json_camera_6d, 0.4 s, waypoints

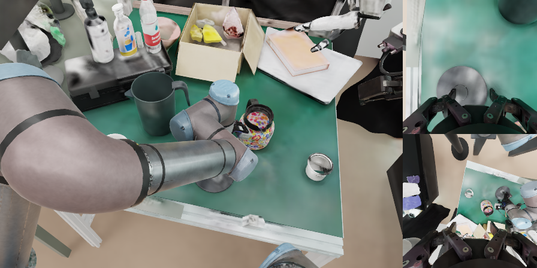R 350 -70 574, -2 11 99, -100 3 -2, 87. L 47 96 978, -3 66 75, 21 -73 65, 87. Camera 858, 1 -58 -82
{"right": {"position": [0.350, -0.070, 0.574], "rotation": [0.027, 0.993, -0.111, -0.999, 0.025, -0.022], "gripper": 0.087}, "left": {"position": [0.047, 0.096, 0.978], "rotation": [-0.976, -0.181, 0.117, 0.213, -0.730, 0.649], "gripper": 0.087}}

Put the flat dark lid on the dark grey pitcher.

{"right": {"position": [0.350, -0.070, 0.574], "rotation": [0.027, 0.993, -0.111, -0.999, 0.025, -0.022], "gripper": 0.087}, "left": {"position": [0.043, 0.109, 0.966], "rotation": [-0.977, -0.183, 0.114, 0.212, -0.728, 0.652], "gripper": 0.088}}
